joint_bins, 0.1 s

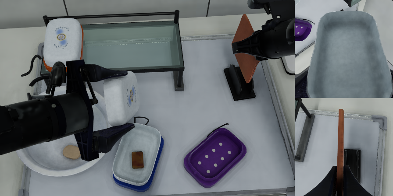R joints 12 99 -75 2 37 1, 443 -223 185, 54 13 -83, 15 -99 -5, 5. L joints -28 74 -48 -72 26 -49, 282 42 266, 48 -75 -46, 76 8 65, 77. Camera 2 7 729, 52 -2 -85, -5 -100 -1

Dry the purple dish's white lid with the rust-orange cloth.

128 131 133 127 119 130 0 128 128 128 128 128 127 167
